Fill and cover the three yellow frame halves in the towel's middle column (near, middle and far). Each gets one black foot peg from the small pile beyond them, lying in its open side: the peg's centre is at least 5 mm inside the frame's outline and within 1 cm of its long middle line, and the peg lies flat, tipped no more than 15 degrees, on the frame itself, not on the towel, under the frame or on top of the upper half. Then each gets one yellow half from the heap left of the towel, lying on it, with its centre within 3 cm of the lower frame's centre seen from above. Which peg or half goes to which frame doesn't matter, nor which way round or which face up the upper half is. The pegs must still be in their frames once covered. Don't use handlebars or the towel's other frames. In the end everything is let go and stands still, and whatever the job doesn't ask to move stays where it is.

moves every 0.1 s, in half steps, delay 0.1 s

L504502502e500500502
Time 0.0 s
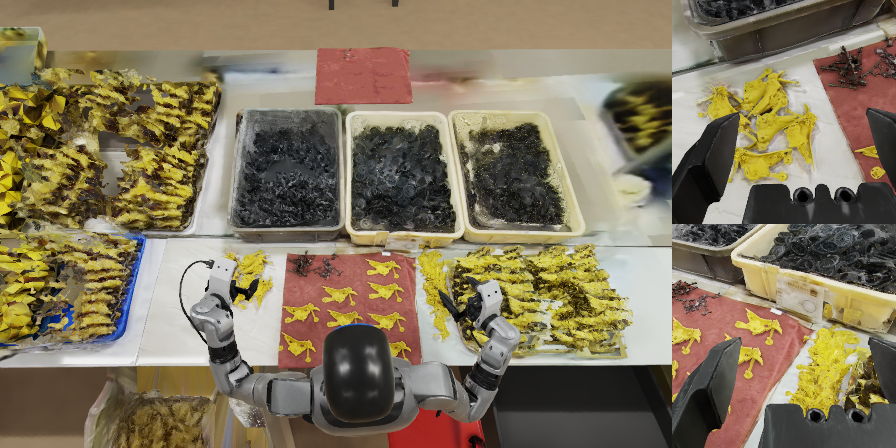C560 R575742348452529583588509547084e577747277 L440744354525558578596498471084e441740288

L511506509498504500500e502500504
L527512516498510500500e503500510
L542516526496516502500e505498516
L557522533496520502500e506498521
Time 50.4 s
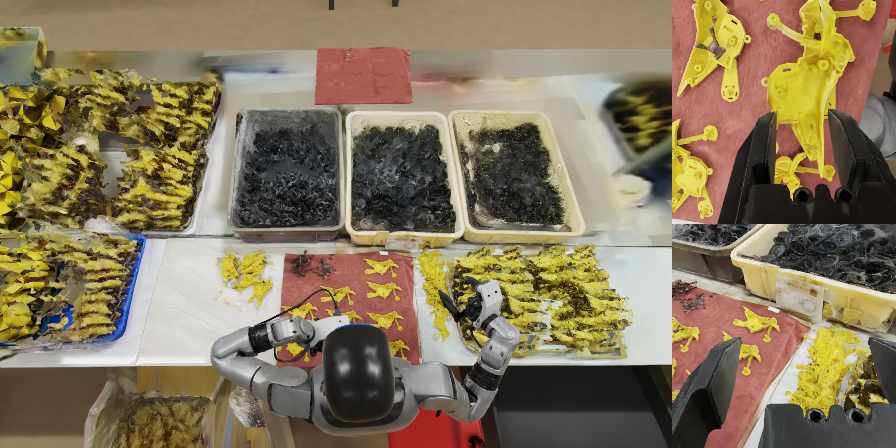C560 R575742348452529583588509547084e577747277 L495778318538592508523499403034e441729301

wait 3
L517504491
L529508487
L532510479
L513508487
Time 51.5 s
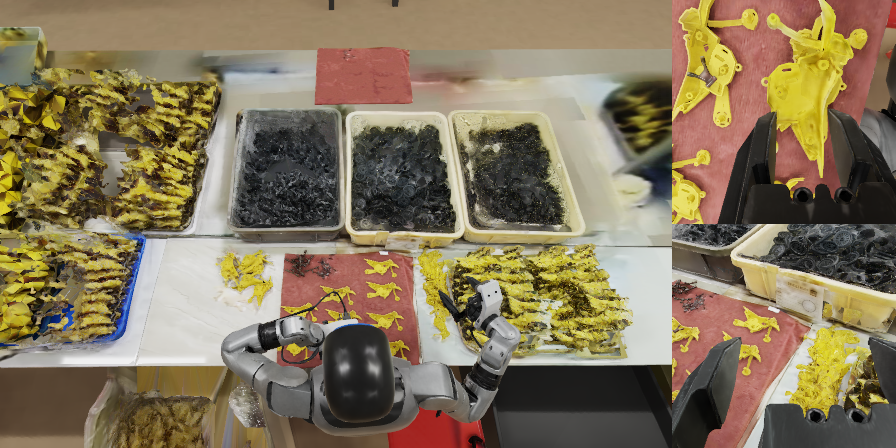C560 R575742348452529583588509547084e577747277 L501780317538592510523501403033e445733304

L507514489
L503516492
L500518496e498492502
L500516496e498490504
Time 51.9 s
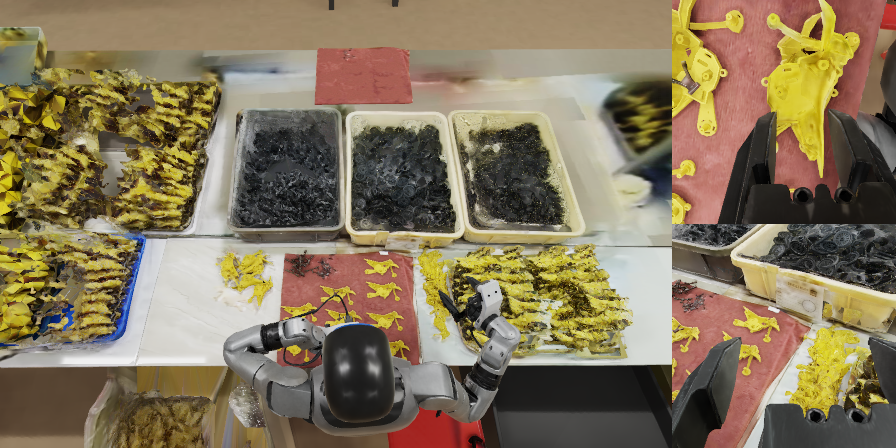C560 R575742348452529583588509547084e577747277 L502782315538592508523499403033e446734304

L499514494
L501508494498500500514
L498504498500500500514
L498504496500502502509
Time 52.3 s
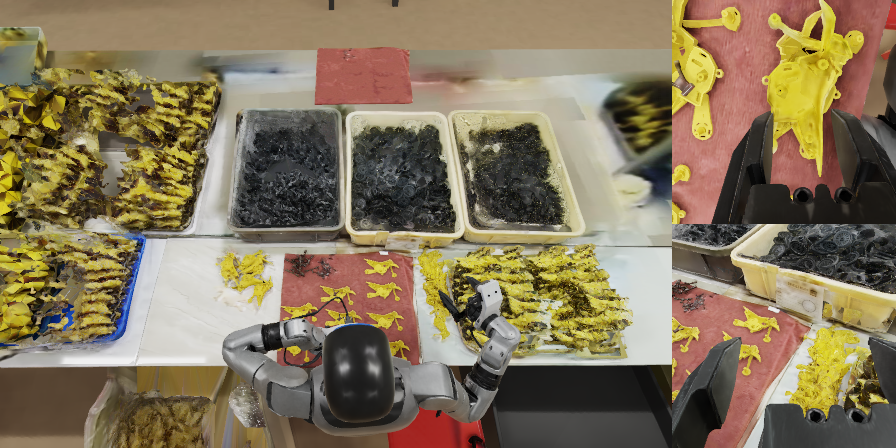C560 R575742348452529583588509547084e577747277 L502784315538592508523499403042e445733305

L498502496
L498502496
hold
hold
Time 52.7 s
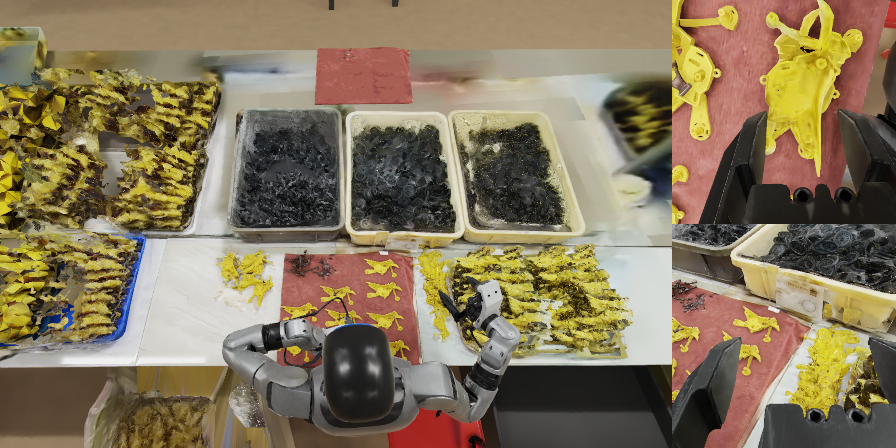C560 R575742348452529583588509547084e577747277 L502784315538592508523499403046e445733305

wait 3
L498476502
L495452506
L480448526498482496494
L464460543499466494494
L473476538499470494488
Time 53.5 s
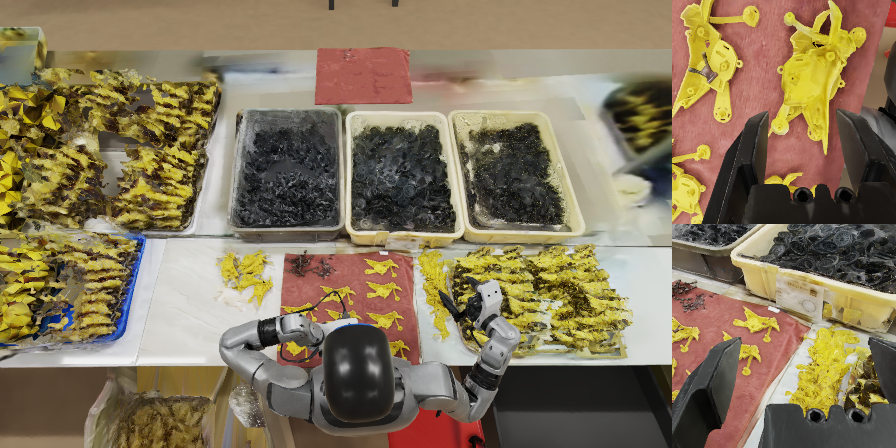C560 R575742348452529583588509547084e577747277 L499778318537592511528501404043e444729305

L476488542499472492488
L465496553501466492488
L465498551503468494489
L465498557505466494493
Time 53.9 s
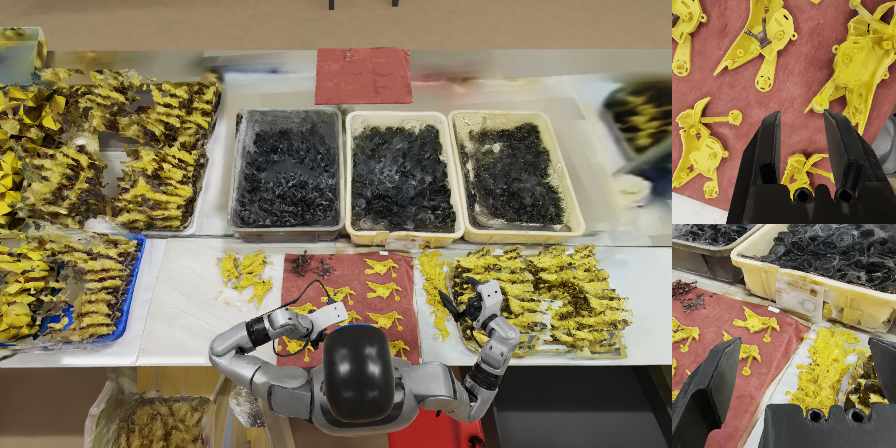C560 R575742348452529583588509547084e577747277 L493776325536592518545499411026e440726301

L460498563503464494500e489486489
L463500553503468494500e491486491
L463500553503466494500
L459502557503462494500
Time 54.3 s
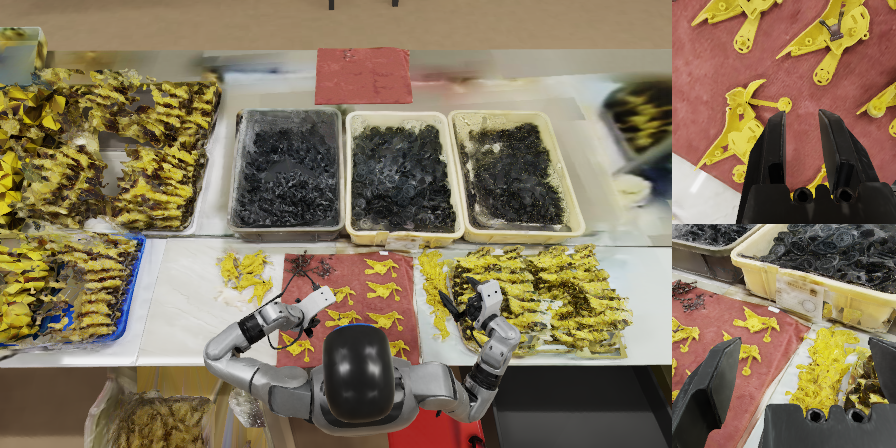C560 R575742348452529583588509547084e577747277 L487776334534591526560500420021e438724299

L466500545502468496500
L461496551505464494500
L457496558505460494500
L448498568505452494500
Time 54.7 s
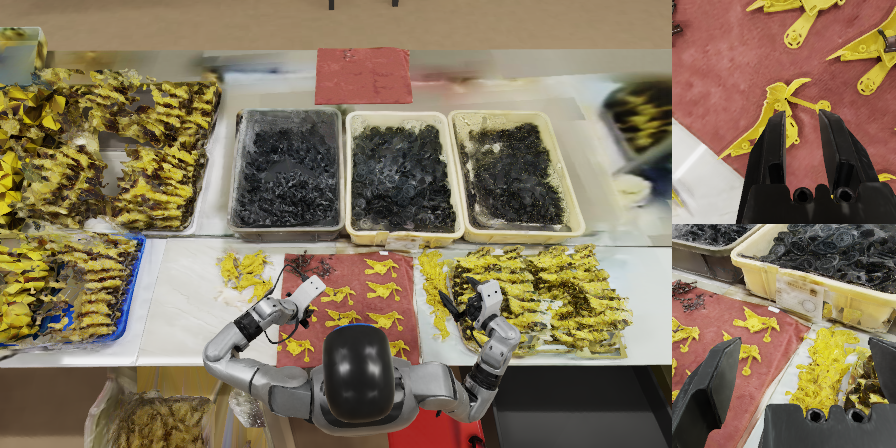C560 R575742348452529583588509547084e577747277 L480777342530590533575500434021e438724299

L446498569507448495500
L450496566507448495500
L450496566507448495500
L450496562507448495500
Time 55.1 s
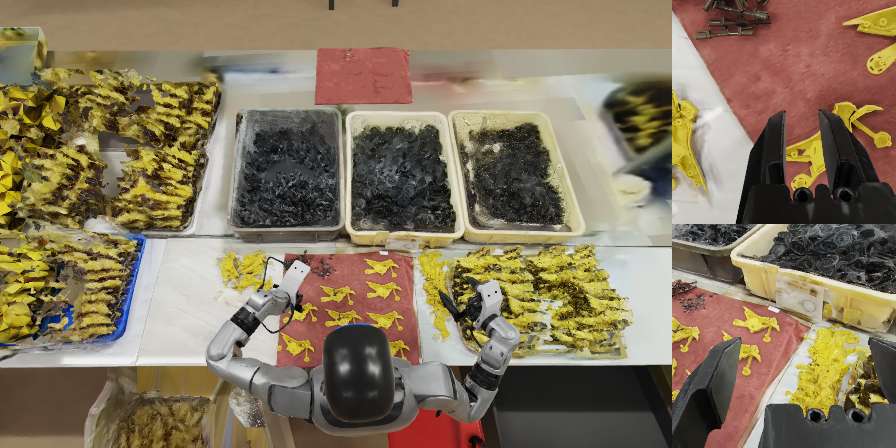C560 R575742348452529583588509547084e577747277 L473778352521588542589501455021e439726299

L450492562509448495500
L455490558510448495500
L455492556508448497500
L457490554508448497500
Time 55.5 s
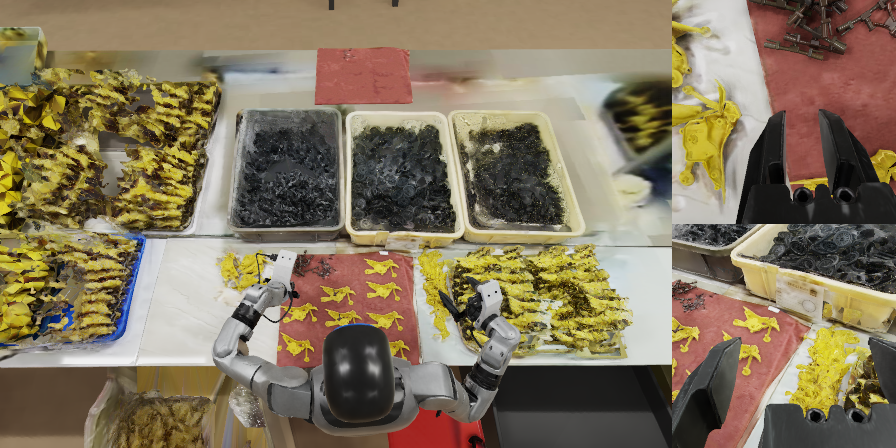C560 R575742348452529583588509547084e577747277 L464779362506587550599501485021e441729302

L457492548508450497500
L469490533508466497500
L473490532508466499500
L475490530506464499500e523522512
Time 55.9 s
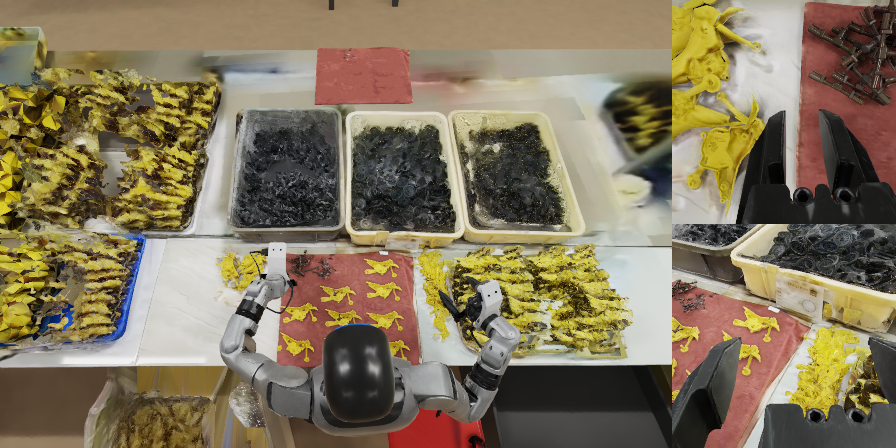C560 R575742348452529583588509547084e577747277 L459779368493585552600502510021e445731305

L477490528506466497500e523522512
L472488524506466499500
L470490519506466503500
L480494518506466501500
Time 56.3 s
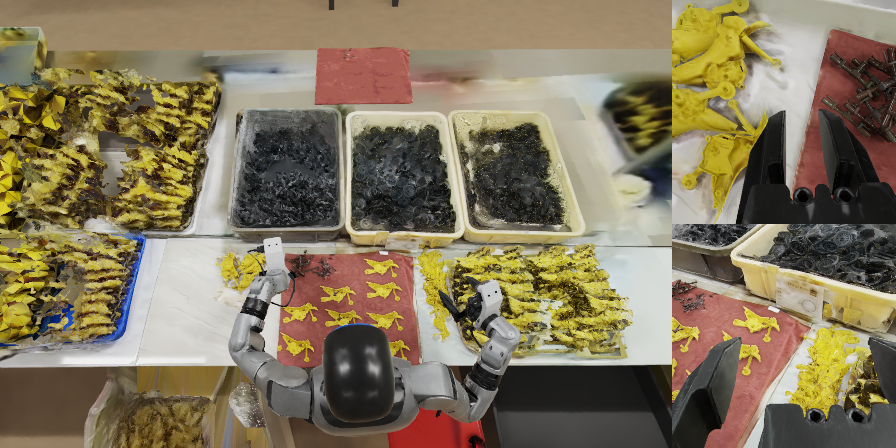C560 R575742348452529583588509547084e577747277 L457779372486584552597501525021e448734307

L485492513506478501500
L485492513506472501500
L485490515506462501500
L485492513506468501500
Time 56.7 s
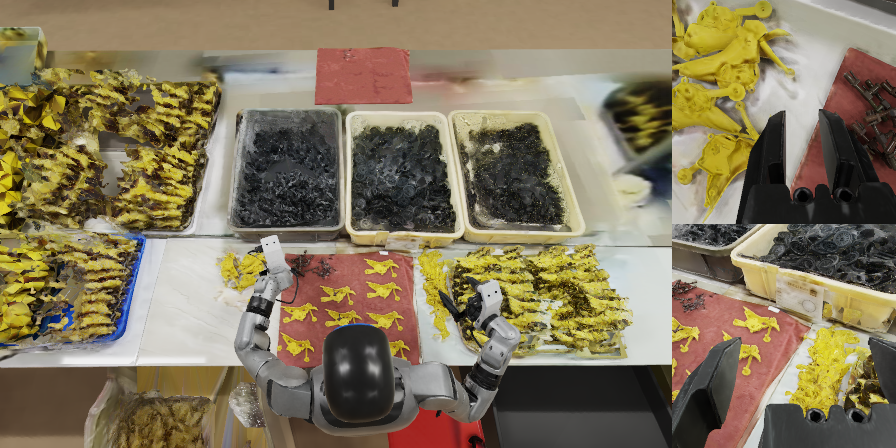C560 R575742348452529583588509547084e577747277 L455779374475582551590502543021e451736309

L483490511506464501500
L485490511506460503500e535514515
L489492509506468503500e529512513
L485490507506482503500
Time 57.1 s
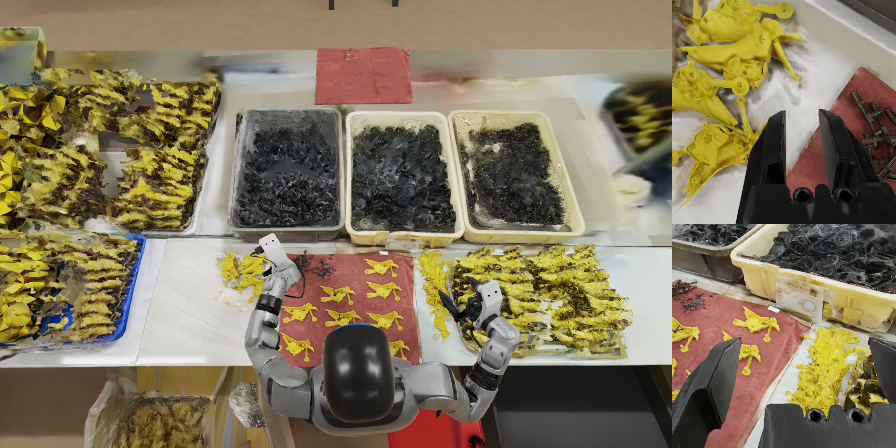C560 R575742348452529583588509547084e577747277 L454779376465581546580501560021e456738311

L484490503504492502500
L494494501
L496494502
L496494502
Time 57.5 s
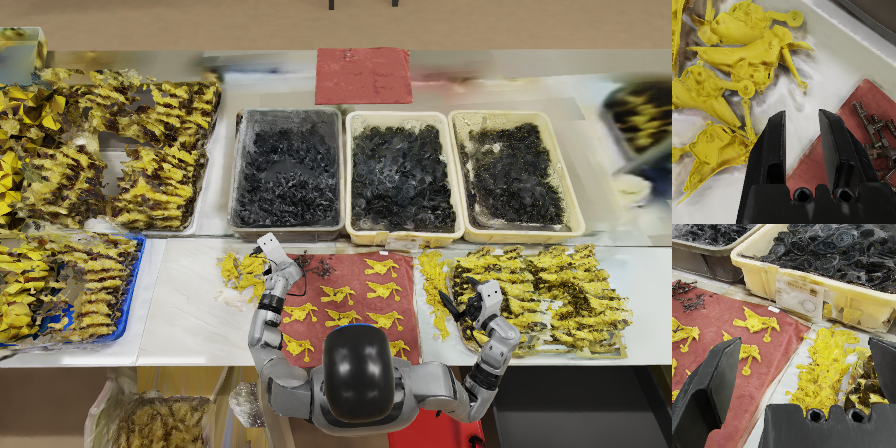C560 R575742348452529583588509547084e577747277 L453779376461580545577501564021e457739311

L498496502
L500496502
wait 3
L491508515
L484514527
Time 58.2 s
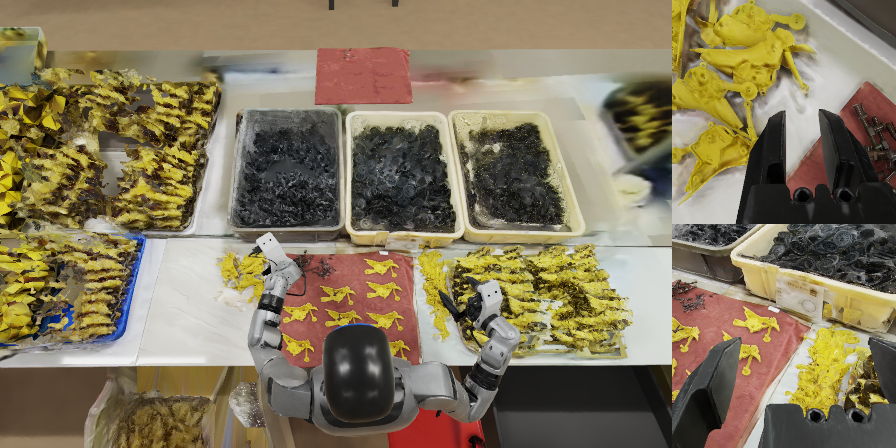C560 R575742348452529583588509547084e577747277 L452778377461580545576501564021e457739312

L480520526
L485530513
L490532505
L496526504
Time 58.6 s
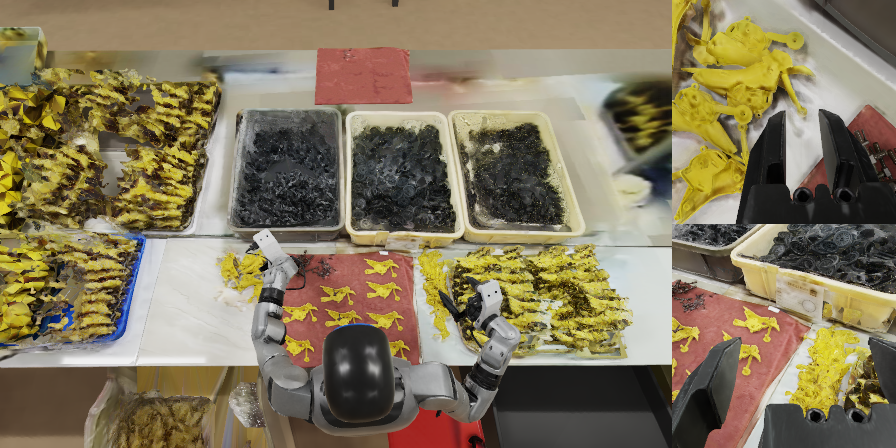C560 R575742348452529583588509547084e577747277 L449781380461580545576500565021e460736315

L498520504
L498518504
L498518502
L500516500
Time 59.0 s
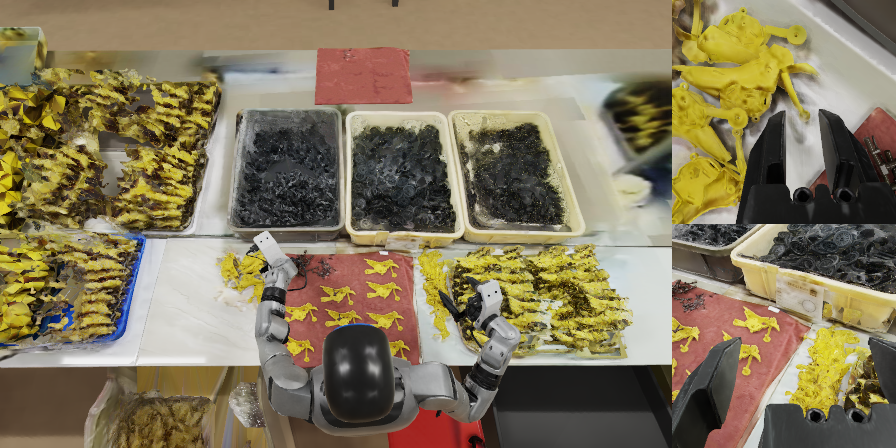C560 R575742348452529583588509547084e577747277 L449784381461580545576500565021e461736316

L500512500
L500508500
L500506500
L502502502498502502494
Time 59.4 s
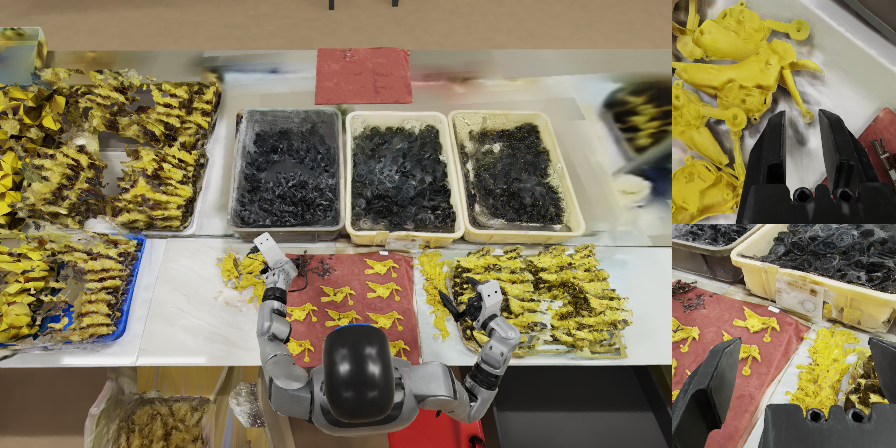C560 R575742348452529583588509547084e577747277 L449787381461580545576500565021e463736316

L502502500498502502494
L502502500500502502490
L502502500500504502491
L500502500500502502493
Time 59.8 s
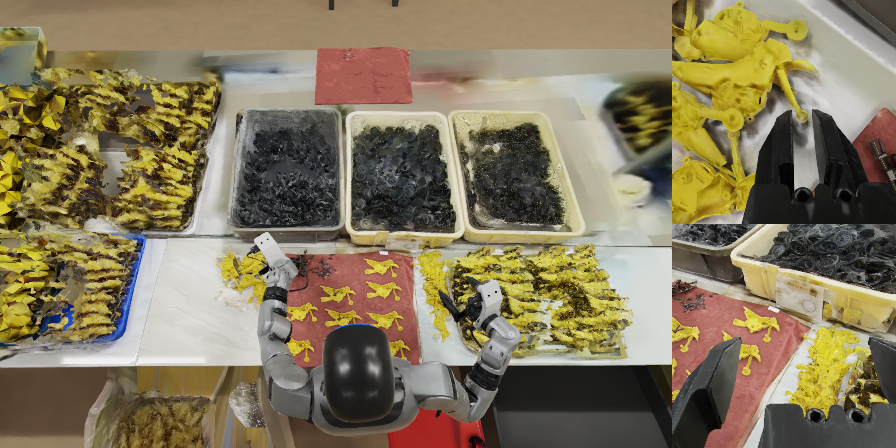C560 R575742348452529583588509547084e577747277 L449787381461580545576500565013e463736317

L498502498498500502493
L498502498498500500495
L500502500500500500504
hold
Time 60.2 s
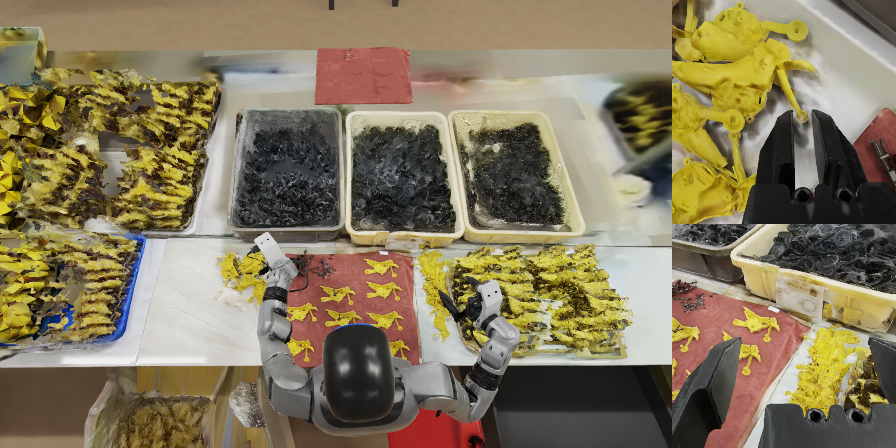C560 R575742348452529583588509547084e577747277 L449787381461580545576501565012e463736317

hold
hold
hold
L502492500
L502484500
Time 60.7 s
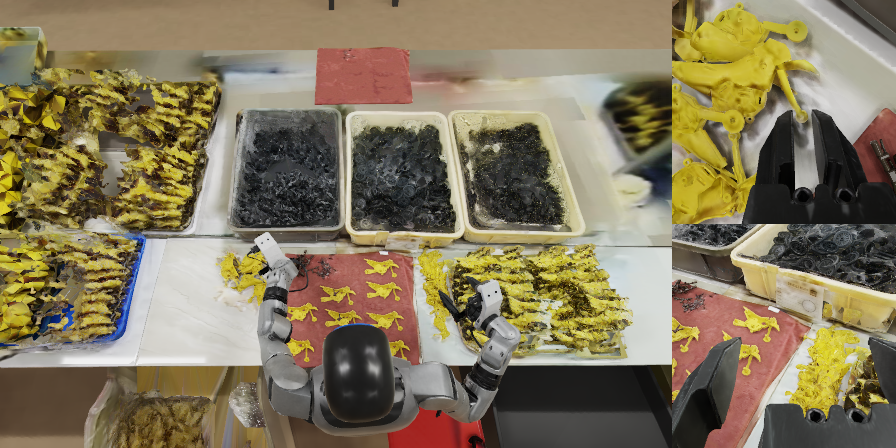C560 R575742348452529583588509547084e577747277 L449787381460580545576501565012e463736316

L506482503500516500500
L506486503500532498500
L508490505500544498500
L516492505500548498500
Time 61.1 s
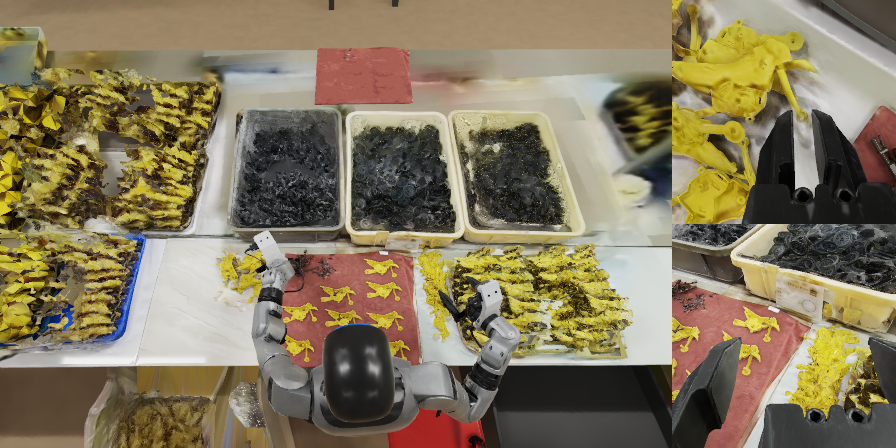C560 R575742348452529583588509547084e577747277 L448784381465580549583502556012e459735315

L516492505498548498500
L512488505500548500500
L508472503498538500500
L506456503496526500500
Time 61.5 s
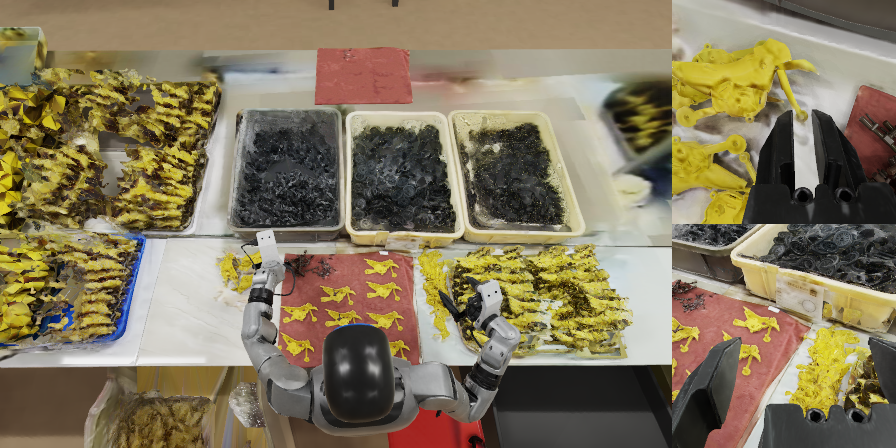C560 R575742348452529583588509547084e577747277 L450783382481581556595501530012e454732314

L531446491494520497500
L552446475494518495500
L573462466497514494500
L581478465497512494500
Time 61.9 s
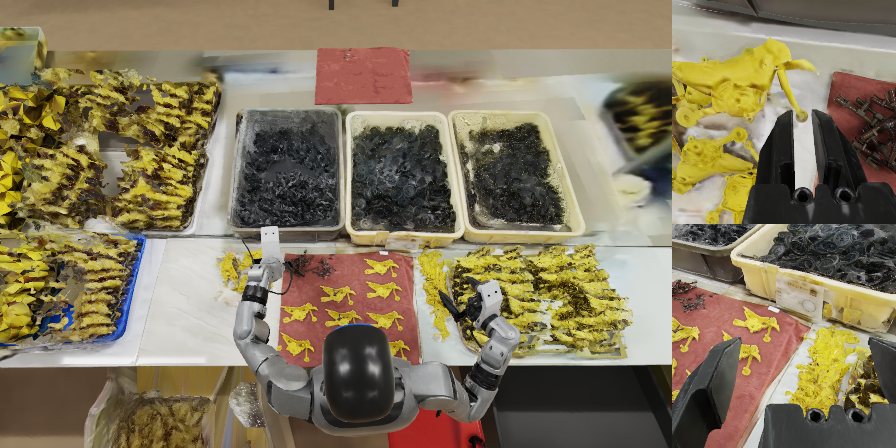C560 R575742348452529583588509547084e577747277 L455775379488583555598503517012e451730313

L581490465499510494500
L554490479501508494500
L552490479501506494500
L557494473500506496500
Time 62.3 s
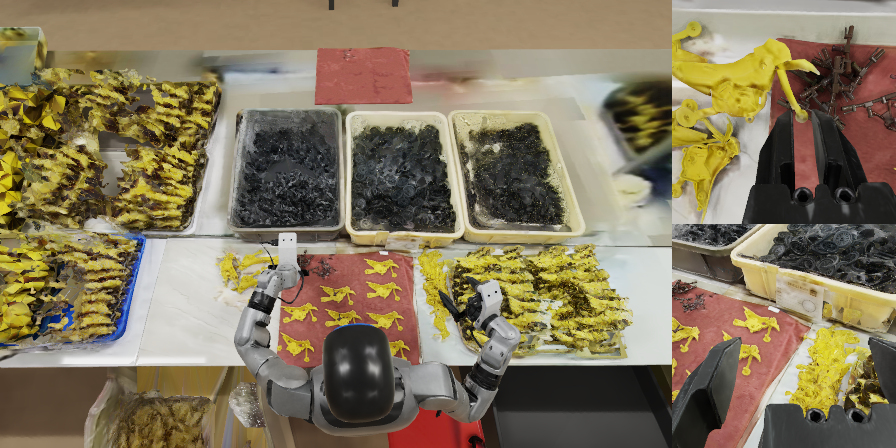C560 R575742348452529583588509547084e577747277 L467775373492584553599503510012e451734310

L573498464498508496500
L548494478500506496500e521532494
L548494478500504496500e527534494
L551496472500504498500
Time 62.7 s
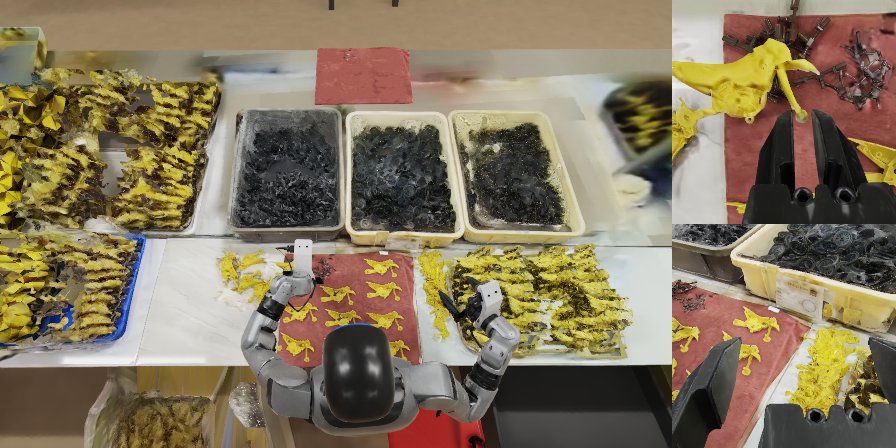C560 R575742348452529583588509547084e577747277 L478776368496586552600501505012e454739309

L561496467500506498500
L544494478500504496500
L546498476498506496500
L553502469496508498500
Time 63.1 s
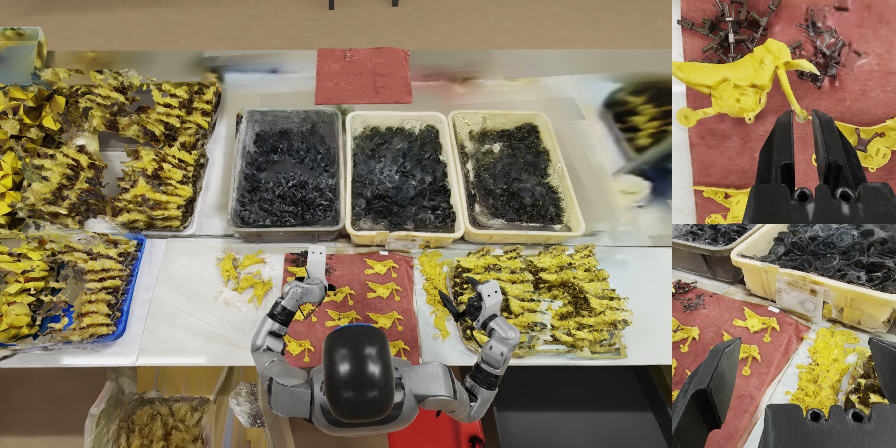C560 R575742348452529583588509547084e577747277 L487776364498585552600502501012e459743308

L563504466496508496500e541530492
L549502472496506498500e537526491
L534500479
L519498486500502502500
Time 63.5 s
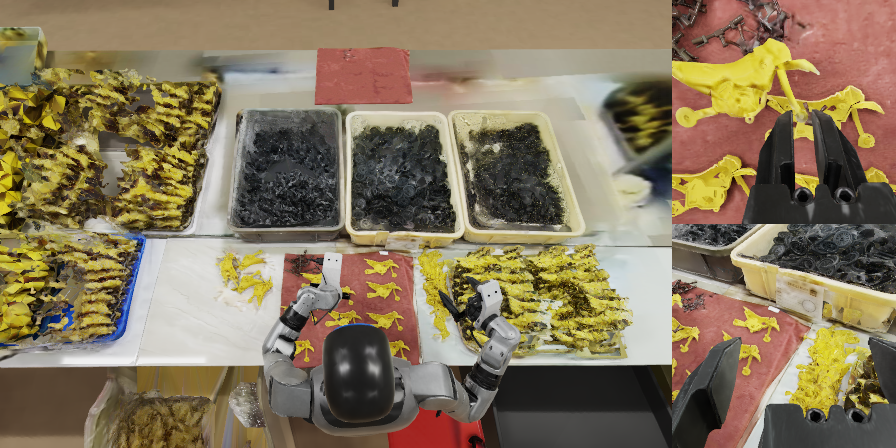C560 R575742348452529583588509547084e577747277 L497777358502587549600500495012e465747308

L524500484
L523502486498504498500
L519502488
L517502489
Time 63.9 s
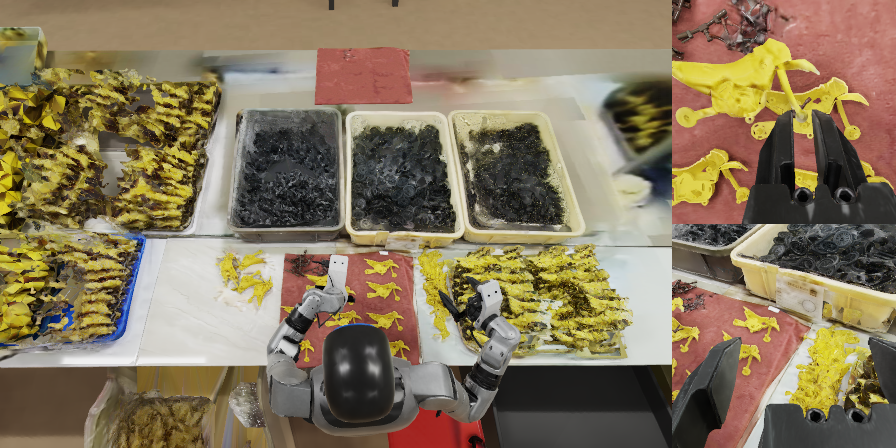C560 R575742348452529583588509547084e577747277 L501777356502587549600501493012e468748307

L517502487498502498500
L517502487
L515500489498502500500
L511500491
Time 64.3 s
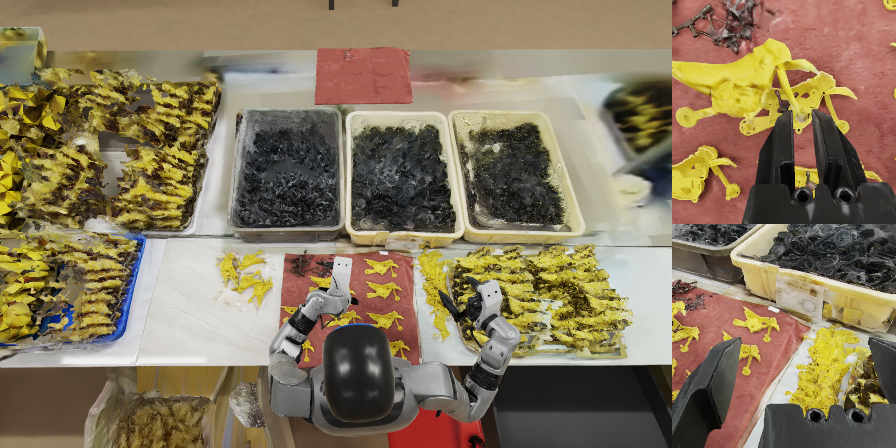C560 R575742348452529583588509547084e577747277 L503777355503587548600501492012e469749307

L507500495
L504500496
L504500496
L502500498
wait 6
L517502491
L530504485
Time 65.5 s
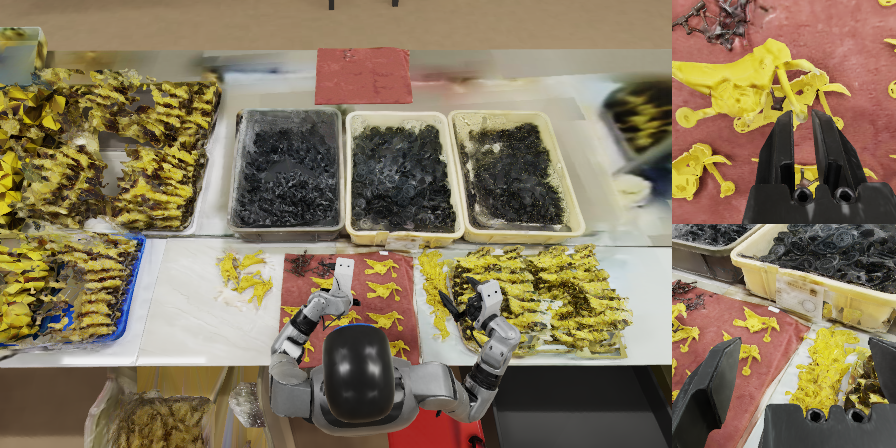C560 R575742348452529583588509547084e577747277 L505777354503588548600501492012e470749307

L532506483
L517504489
L509510493
L509516495
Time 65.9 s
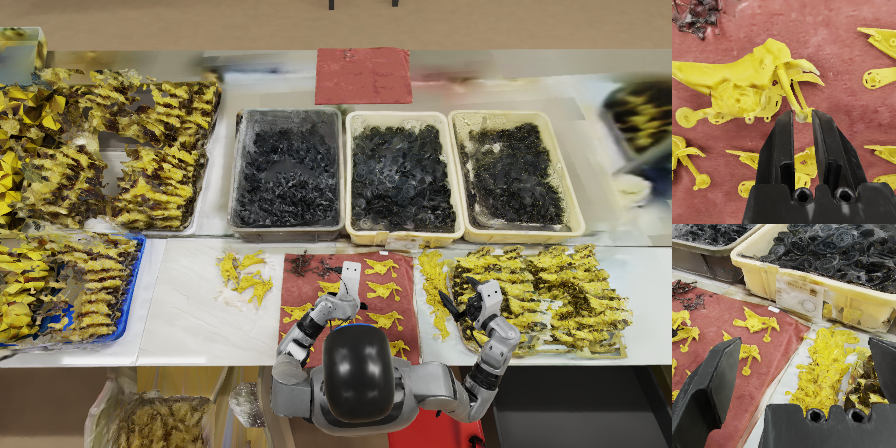C560 R575742348452529583588509547084e577747277 L510778351504588547600500492012e473751306

L509518495
L508518497
L504514498
L502514498
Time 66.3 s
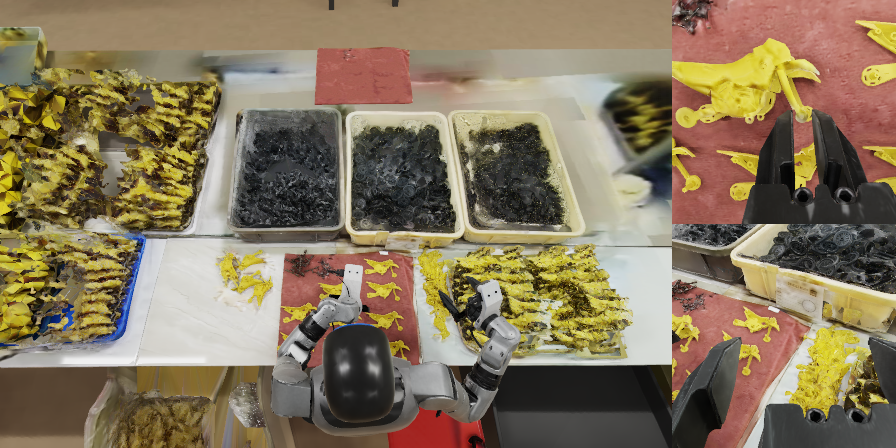C560 R575742348452529583588509547084e577747277 L511780351504588548600500492012e474751305

L500516498
L500516498
L498514500
L498510500500502502514
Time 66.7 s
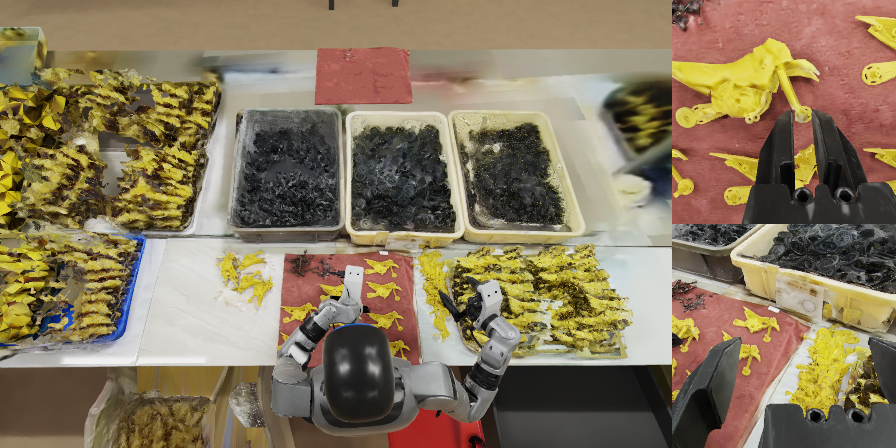C560 R575742348452529583588509547084e577747277 L511782350504588548600500492012e474752304

L498508500500502502514
L498506498500500502509
L498506498
L498506498
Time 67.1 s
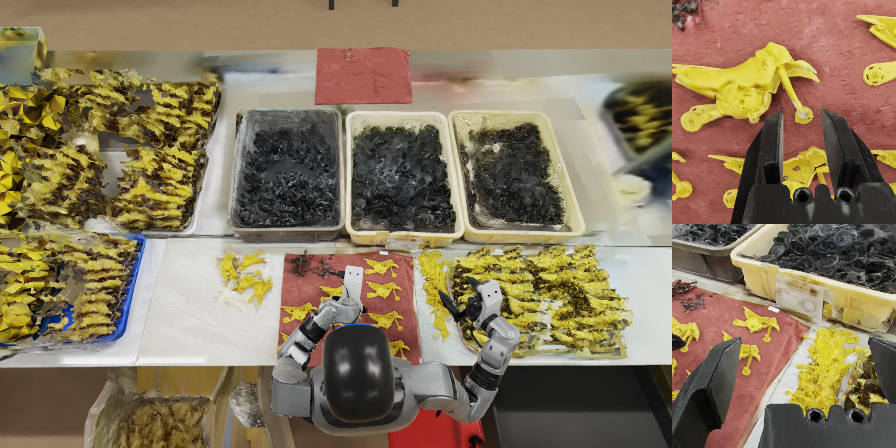C560 R575742348452529583588509547084e577747277 L511782350504588548600500492025e474752304

hold
hold
hold
hold
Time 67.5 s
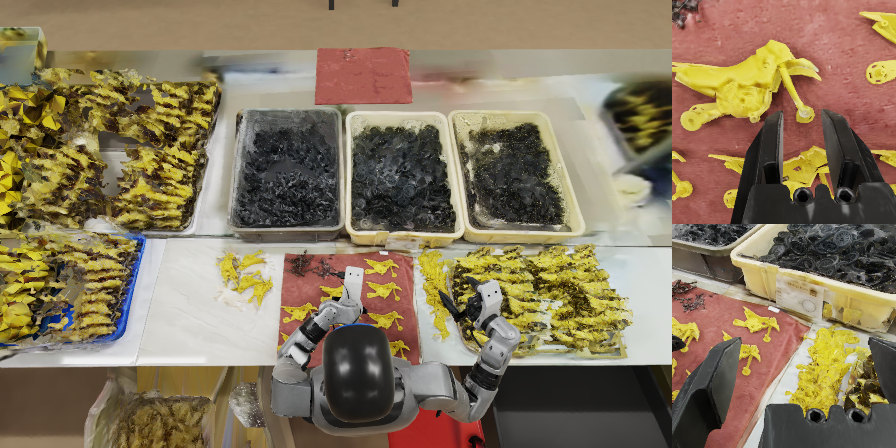C560 R575742348452529583588509547084e577747277 L511783350503588548600501491025e473752304

hold
L496476502
L492452501
L468446503506504499526
L446460499510506497526
L450474496510508495513
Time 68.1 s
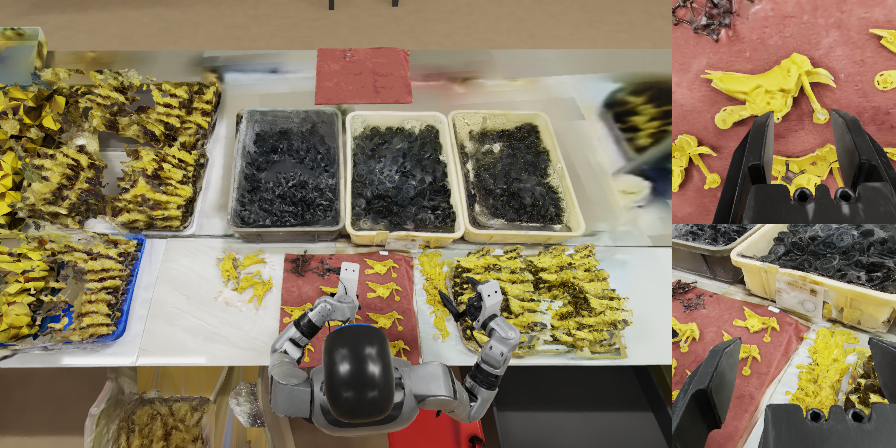C560 R575742348452529583588509547084e577747277 L506777351502587550600503492043e468749306

L446480501515508493500
L437488504515508493500
L431490508516506495500
L431488512514508495500
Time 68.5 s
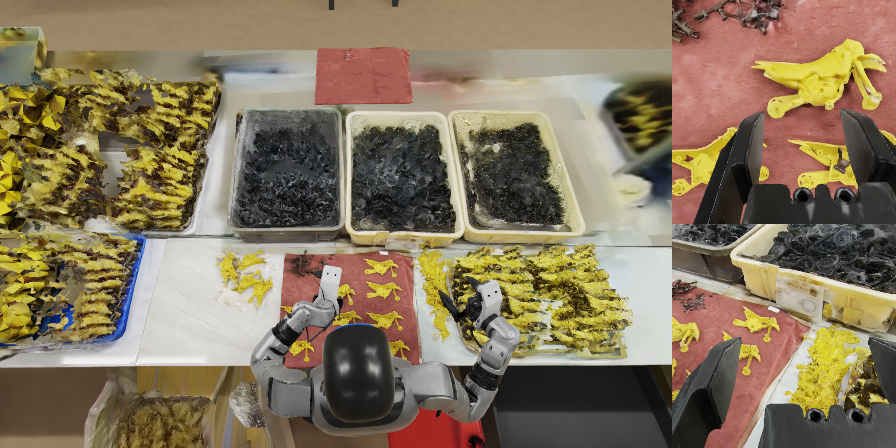C560 R575742348452529583588509547084e577747277 L494776350506584555599501488050e457748301

L427488511512510497500
L425490511510510497500
L425490511502508498500
L421492511496506500500
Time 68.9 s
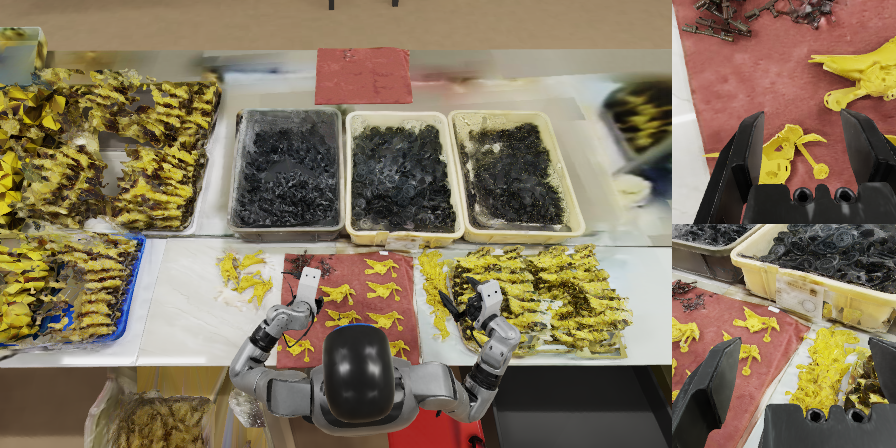C560 R575742348452529583588509547084e577747277 L481776351511581558598500482050e447743294

L421496509492504501500
L419496511490502501500
L415494510490502503500
L413494510490502503500
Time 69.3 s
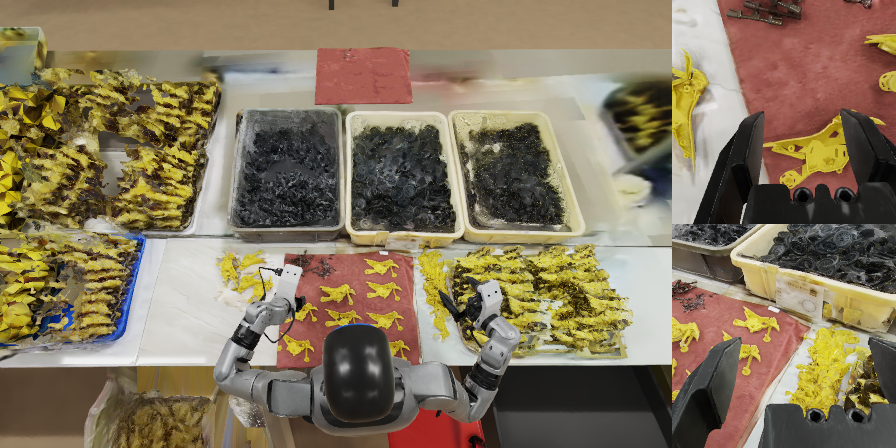C560 R575742348452529583588509547084e577747277 L469777351513585552597499477050e441737292

L413494508490500503500
L417496509490500505500
L423498505490500505500
L437500504492498503500
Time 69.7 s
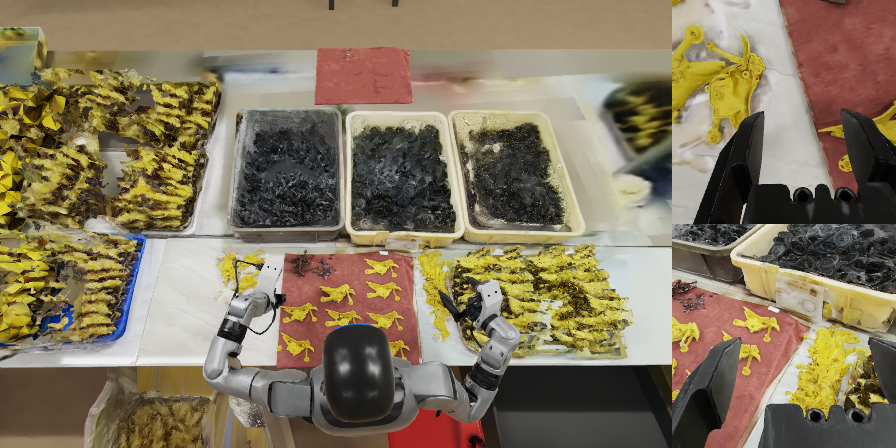C560 R575742348452529583588509547084e577747277 L455777352513588545597499475050e437730293

L447498505494498503500
L455494506
L457492506498498504500
L461492507498498504500
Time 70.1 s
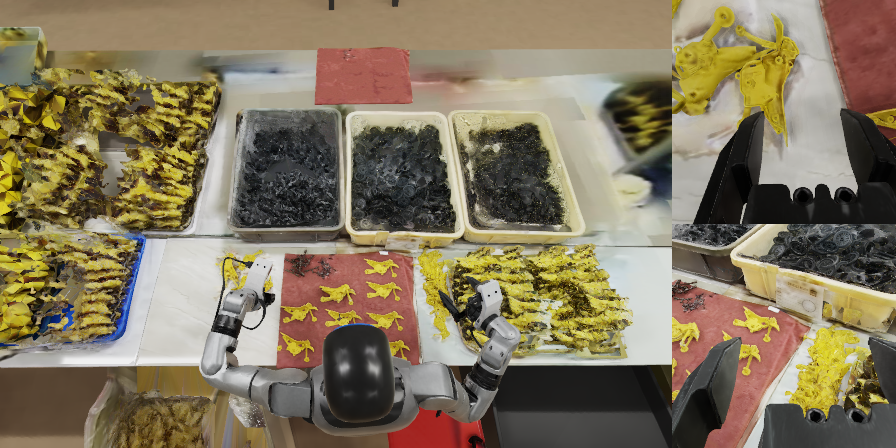C560 R575742348452529583588509547084e577747277 L448778352512591540597498474050e436726294

L465492507
L465492505498496504500
L469490507
L469488507
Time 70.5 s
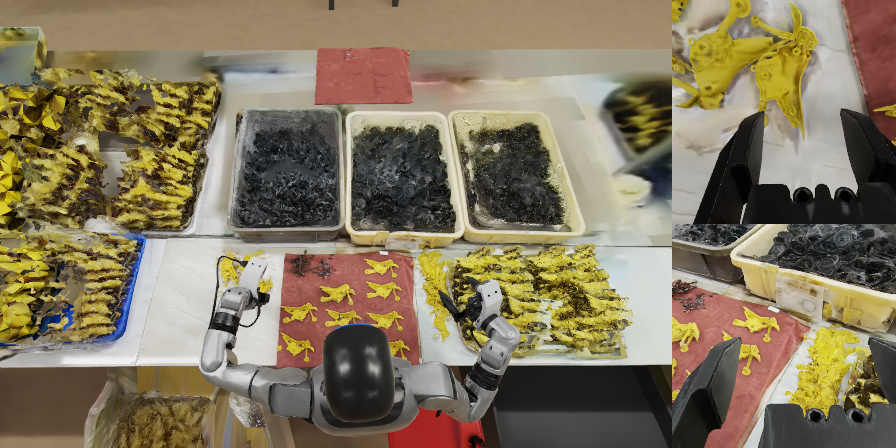C560 R575742348452529583588509547084e577747277 L445778352512592537596498473050e436725295

L473492506500496502500
L477488508
L483488509
L490490505
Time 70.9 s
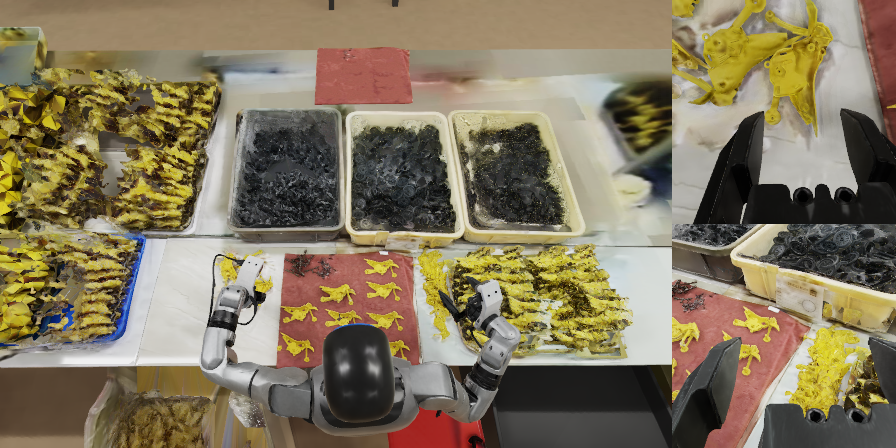C560 R575742348452529583588509547084e577747277 L442778352511593535596498473050e437724296

L489488507504496502500
L489488507504496502500
L491490507
L493492505
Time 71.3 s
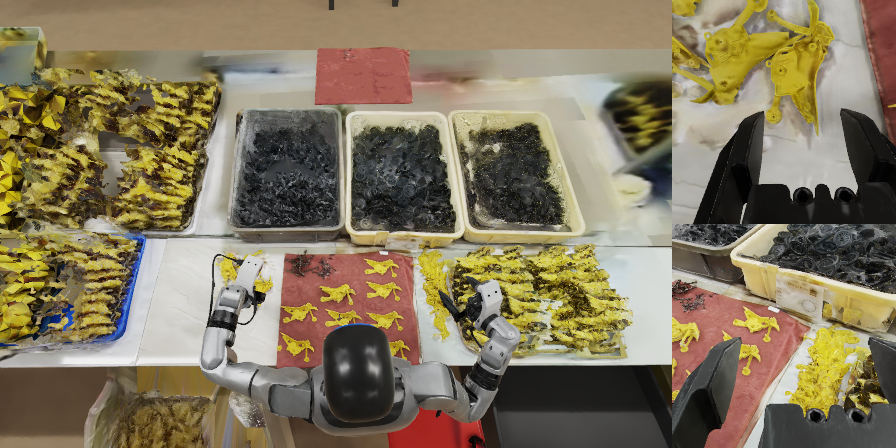C560 R575742348452529583588509547084e577747277 L442778352511593536597499474050e437724296

L494494503
L498496502
hold
hold
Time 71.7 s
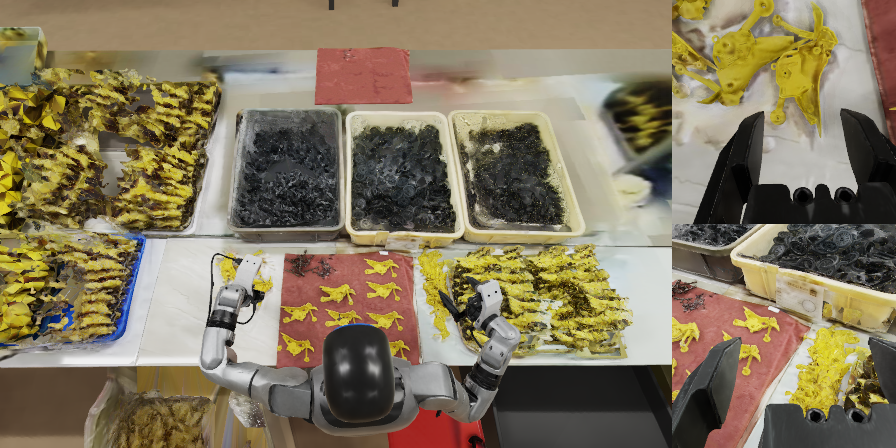C560 R575742348452529583588509547084e577747277 L441777353510592537597499475050e437724296

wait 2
L505516512
L508528523
L504532524
L501532512
L499530506
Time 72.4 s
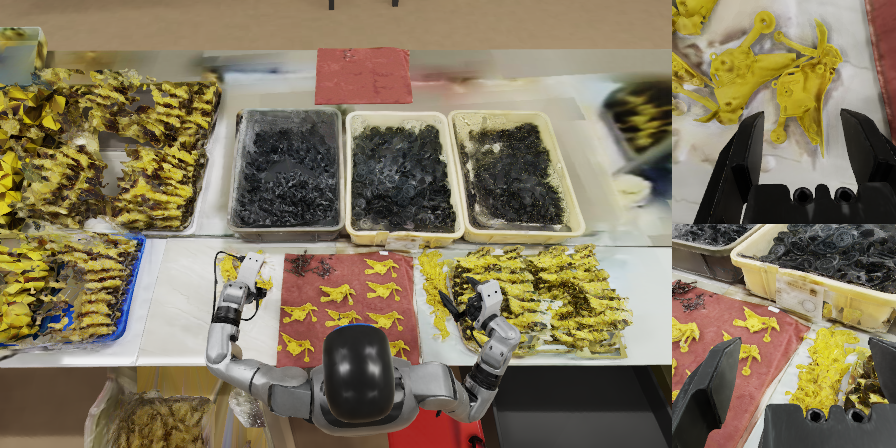C560 R575742348452529583588509547084e577747277 L442781356510592537597500475050e439726299

L502528504
L502526502
L502518498
L502518496
